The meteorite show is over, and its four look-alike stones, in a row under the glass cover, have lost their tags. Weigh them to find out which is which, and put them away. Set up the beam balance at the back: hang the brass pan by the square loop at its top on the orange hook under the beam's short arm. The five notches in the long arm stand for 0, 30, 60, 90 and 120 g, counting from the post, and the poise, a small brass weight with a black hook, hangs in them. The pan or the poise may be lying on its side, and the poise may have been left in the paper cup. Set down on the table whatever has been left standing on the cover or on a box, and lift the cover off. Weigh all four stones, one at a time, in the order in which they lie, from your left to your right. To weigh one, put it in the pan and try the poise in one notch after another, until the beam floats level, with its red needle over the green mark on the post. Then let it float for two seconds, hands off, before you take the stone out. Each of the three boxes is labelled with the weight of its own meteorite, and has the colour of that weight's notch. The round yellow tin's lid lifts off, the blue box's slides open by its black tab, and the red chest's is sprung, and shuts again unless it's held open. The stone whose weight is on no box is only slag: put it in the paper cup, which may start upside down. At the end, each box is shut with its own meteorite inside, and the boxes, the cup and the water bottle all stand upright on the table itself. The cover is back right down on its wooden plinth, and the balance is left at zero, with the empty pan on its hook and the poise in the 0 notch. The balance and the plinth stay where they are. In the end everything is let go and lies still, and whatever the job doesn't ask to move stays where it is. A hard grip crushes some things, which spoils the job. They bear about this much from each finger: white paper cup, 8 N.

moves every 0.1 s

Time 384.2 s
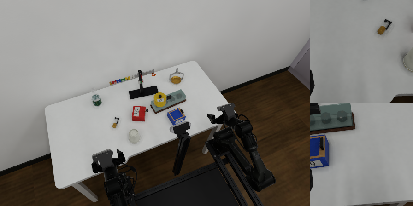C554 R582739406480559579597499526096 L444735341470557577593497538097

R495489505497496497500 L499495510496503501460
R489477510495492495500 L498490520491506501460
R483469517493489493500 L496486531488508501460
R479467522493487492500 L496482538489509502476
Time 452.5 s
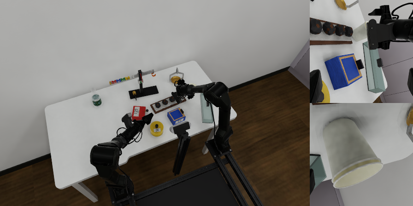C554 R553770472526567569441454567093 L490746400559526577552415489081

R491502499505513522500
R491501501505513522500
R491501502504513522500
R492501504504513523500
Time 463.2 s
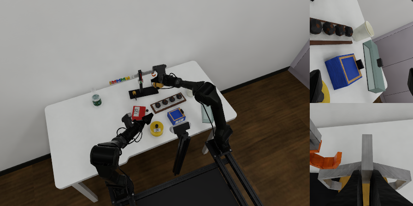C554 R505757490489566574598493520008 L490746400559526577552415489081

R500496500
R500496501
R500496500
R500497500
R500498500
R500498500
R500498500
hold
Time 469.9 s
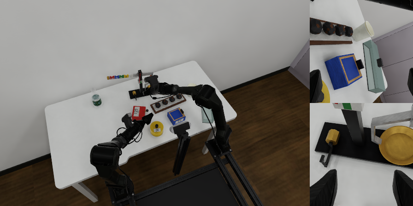C554 R487762465469574559591505541050 L490746400559526577552415489081

R479500461493486507500
R478498460494486509500
R477495458494486510500
R478494460495487510500
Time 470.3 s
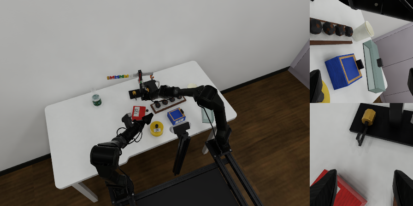C554 R481763452455575548583516553050 L490746400559526577552415489081

R478490459497488513500
R479487459499489516500
R482486465500491515500
R484484464501492518500
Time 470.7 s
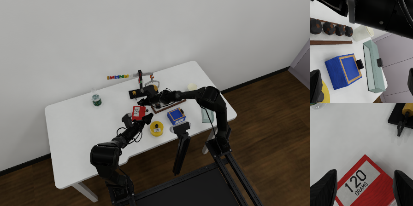C554 R475760440439569540573529562050 L490746400559526577552415489081

R486482462502493521500
R490485471502495517500
R498488480505500516500
R507492487509504515500
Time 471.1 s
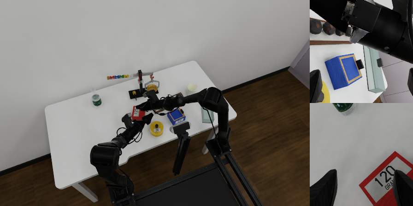C554 R473758431427556539565539565050 L490746400559526577552415489081

R519501501513511510500
R527507513514516504500
R522505515511513500500
R524509517510513496500
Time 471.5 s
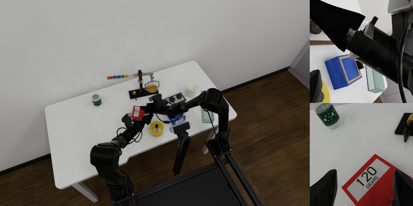C554 R480760434431547555572534561050 L490746400559526577552415489081

R526514517510512493500
R525516515509511493500
R528521515508511490500
R531526514507511488500
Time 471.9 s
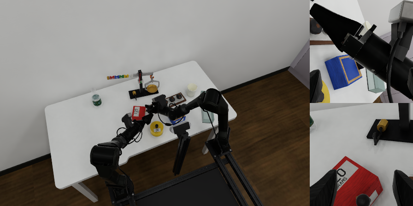C554 R489763439442546567581523554050 L490746400559526577552415489081

R529525512507510488500
R529526511506509488500
R526524509505508488500
R524523508504507489500
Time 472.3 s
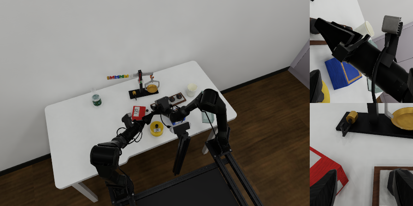C554 R497770442455548575588510547050 L490746400559526577552415489081

R521521507503506490500
R516516505503504493500
R514514504502504494500
R513512504502503494500
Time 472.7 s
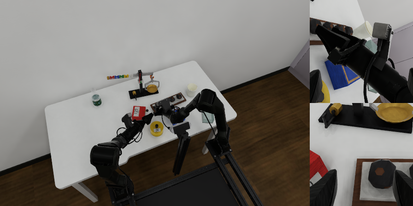C554 R502774444461549578590503543050 L490746400559526577552415489081

R512512503502503494500
R512511503502503494500
R511511503501503495500
R511511503501503495500
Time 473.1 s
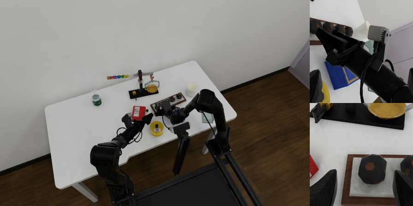C554 R504776444465550579591499541050 L490746400559526577552415489081

R511511503501502495500
R509509502501502496500
R507507501501501497500
R505505501
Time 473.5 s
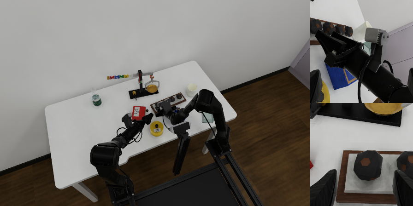C554 R505778444466550579591497541050 L490746400559526577552415489081

R505504501
R504504500
R504504500
R504504500
R503503501
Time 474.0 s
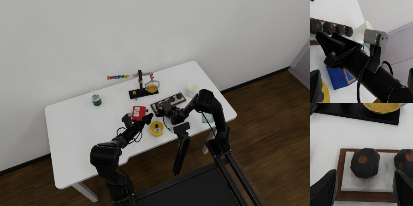C554 R506779445467551580591495541050 L490746400559526577552415489081

R501501501
hold
hold
hold
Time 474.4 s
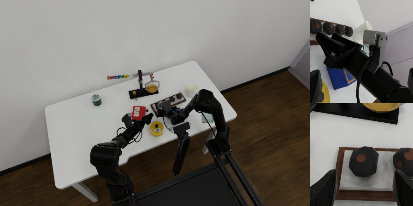C554 R506779445468551580591495540050 L490746400559526577552415489081

hold
R495505507
R492509513
R490510515
R489508514
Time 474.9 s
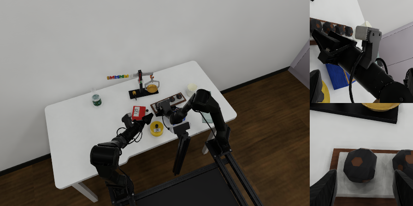C554 R505782448469551580592493540050 L490746400559526577552415489081

R489506511500500501500
R490505509
R491504507
R492505507
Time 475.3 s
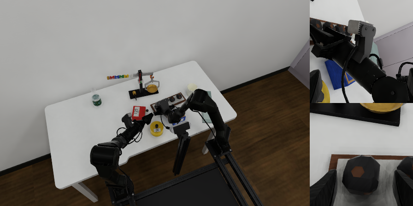C554 R504784452470550581592494538050 L490746400559526577552415489081

R492505507
R492504506
R492503505
R493502503
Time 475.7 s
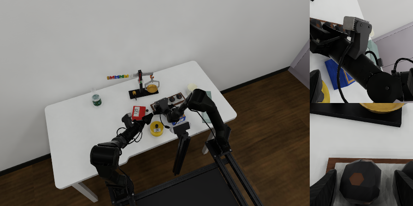C554 R503786454470550581592494538050 L490746400559526577552415489081

R494501501
R495500500
R496500499
R496499500
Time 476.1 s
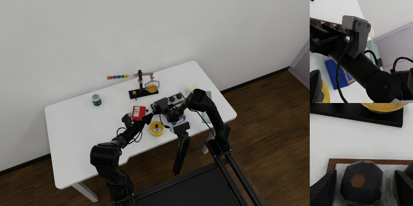C554 R502786454469550581592494539050 L490746400559526577552415489081

R496499500
R497500500499499501472
R499500500500500501472
R500500500500500501484
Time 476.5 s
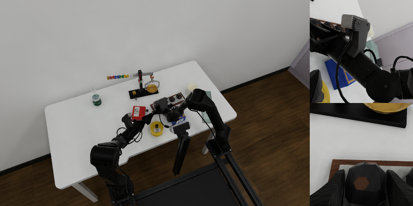C554 R501786454468551580592495540035 L490746400559526577552415489081

R500500500500500500488
R500500500500500500488
R501500500500500500488
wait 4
R501488500 L492493508503497502500
R501476500 L485487517507494505500
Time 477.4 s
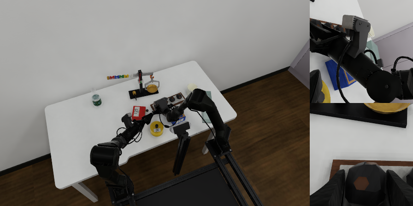C554 R501785454468551580592495540035 L489745400558526577553416489081

R497467510501501502490 L479482527511490508495
R493462521503502504490 L476478533513488510495
R492466524503502504490 L478481531511489509495
R493471531504502503490 L480486531509490510495
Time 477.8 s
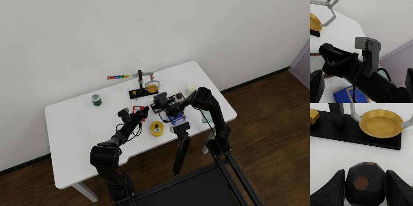C554 R500777459468549581592496539035 L484739409547520586562423484075

R495477537504503502490 L481490532508490510495
R496480541504503501490 L481491533508489511495
R496488544504504500490 L480492536508488512495
R497496544503504499490 L479492538507487513495
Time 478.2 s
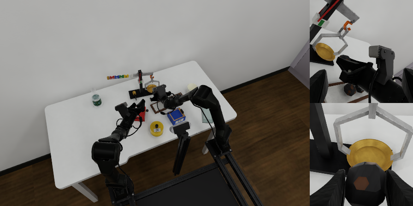C554 R499771473470545584594496535035 L478737420534516593573433485069

R498501535502503499490 L484495533506490512495
R495505531 L485497534505489513495
R490509529 L484498537504488515495
R489507522 L488500531503490512495
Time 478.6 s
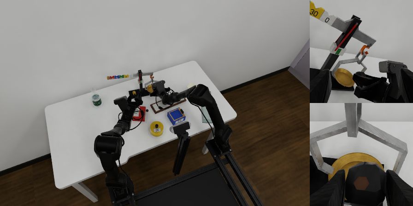C554 R498774484474545585595496531035 L472735432520513597583446490062

R489507519 L488503533502490513495
R489506520 L488506537501489514495
R490503516 L491506531500491512495
R491503515 L491510532498490513495
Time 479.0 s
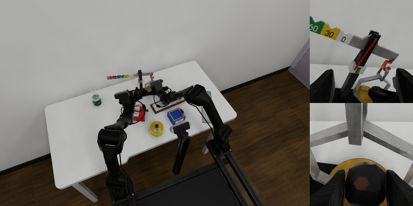C554 R495778489473545585595496532035 L468737443508513599591458499055

R492502516 L492513535497489515495
R493501513 L494513529497491513495
R495499508 L496518529495491513495
R497497504 L497522532493491514495
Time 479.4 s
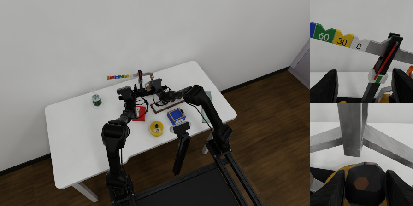C554 R494780492473545585594495533035 L465741453495516599596473509049

R497495502 L500521529494492513495
R498495502 L501525529492493512495
R498495502 L502529530491494511495
R498495502 L504530531491494512495
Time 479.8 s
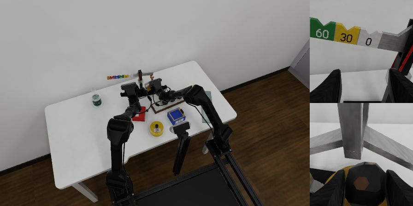C554 R494780492473545585594495533035 L465749463484522596597488519042

R498499501 L503531531491495510500
R499503501 L503530530492496509500
R499506501 L503520521494498505500
R500508500 L504512510497499502500
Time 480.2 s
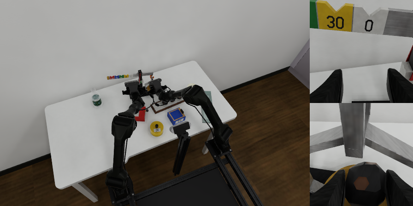C554 R493781493473545585594495533035 L464758471477527593597499524040

R499505501 L505505504
L505502502
R500498502501501501516 L505501502
R500497502501501501516 L505501502
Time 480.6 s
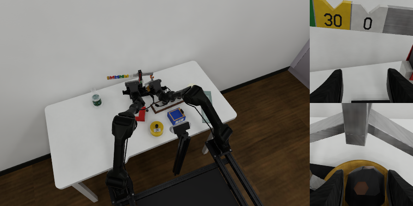C554 R493782492473546585594495533043 L464758471477528593597499525040

R500497501501501501512 L504501502
L503502501
hold
hold
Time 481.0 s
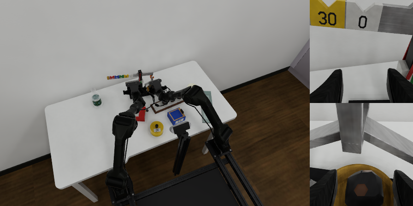C554 R493782493473545585595495532050 L465759472477528593597499524040

hold
R501494500
R501488500
R504485492
R507484483
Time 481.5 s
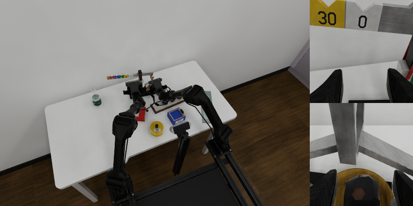C554 R494779492474544586595496531050 L465759472477528593597499524040

R508487477
R507489477
R504490480
R504491484
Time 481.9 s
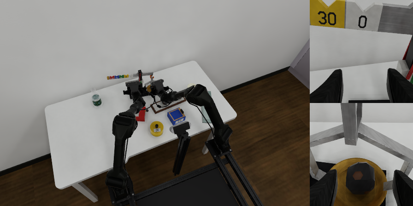C554 R497776486474545585595495532050 L465759472477528593597499524040

R502493489
R502494490
R501494490
R502494489
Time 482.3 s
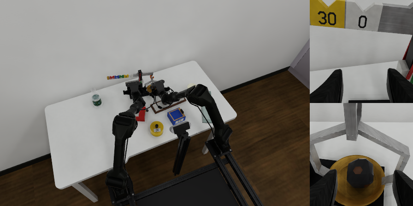C554 R498774484474545586595495531050 L465759472477528593597499524040

R502494489
R502494489
R501495492
R500496494
